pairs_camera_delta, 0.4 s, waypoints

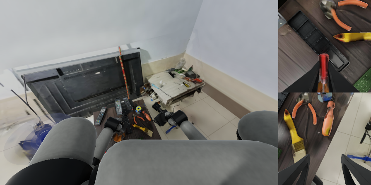R 131 193 715, -37 33 87, 73 -48 49, 53. L -109 244 724, 21 37 91, 89 32 -34, 14. Base. Camera 755, 1 -70 -71

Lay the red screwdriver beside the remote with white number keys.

R: position x=-29 y=+26 z=-2 rotation rx=-4.3 ry=-0.3 rz=-7.1 grip=+1 | L: position x=-40 y=-4 z=+10 rotation rx=+0.1 ry=+5.9 rz=+5.5 grip=-6
